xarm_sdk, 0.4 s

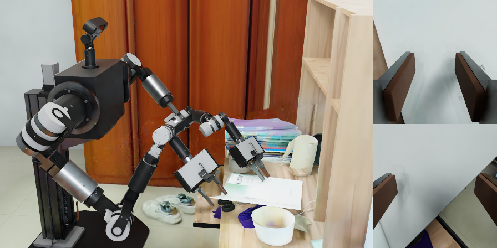R 634 -304 63, 65 -16 -74, -61 -69 -38, 58. L 796 -38 28, 62 -36 -69, -50 -86 0, 30. Base. Camera 768 -1684 843, -16 92 -34, 98 18 0
right.set_servo_cartesian([634.2, -304.3, 62.8, -152.6, -33.1, -57.1])
right.set_gripper_position(670)
left.set_servo_cartesian([795.7, -38.3, 27.8, 179.7, -46.2, -30.0])
left.set_gripper_position(348)
base.move(0.0, 0.0, 0.0)

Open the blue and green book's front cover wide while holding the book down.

right.set_servo_cartesian([614.7, -302.7, 61.3, -153.6, -32.6, -56.2])
right.set_gripper_position(814)
left.set_servo_cartesian([793.8, -36.3, 28.5, 179.7, -45.8, -29.9])
left.set_gripper_position(350)
base.move(0.0, 0.1, 0.0)
